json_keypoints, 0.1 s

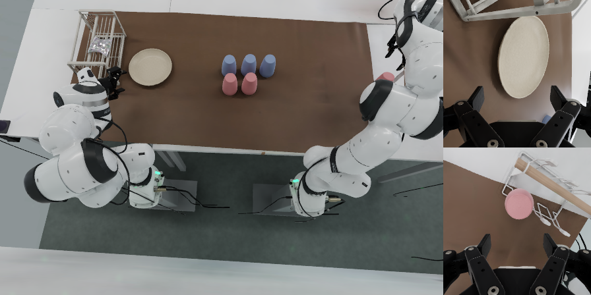R 488 -691 235, -20 1 -98, -92 -34 18, 77. L 407 500 125, 67 -35 -65, 58 -29 76, 87. Camera -222 12 1168, 30 1 -95, 5 -100 0
{"right": {"points": [511.4, -692.0, 352.8, 532.8, -674.3, 226.3, 443.0, -707.6, 243.9]}, "left": {"points": [326.6, 541.7, 203.1, 438.7, 484.5, 165.3, 376.3, 515.9, 84.2]}}

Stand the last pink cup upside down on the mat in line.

{"right": {"points": [518.6, -715.1, 333.5, 536.6, -695.2, 206.8, 447.5, -729.7, 226.3]}, "left": {"points": [326.7, 541.7, 203.2, 438.8, 484.2, 165.5, 376.1, 515.9, 84.1]}}
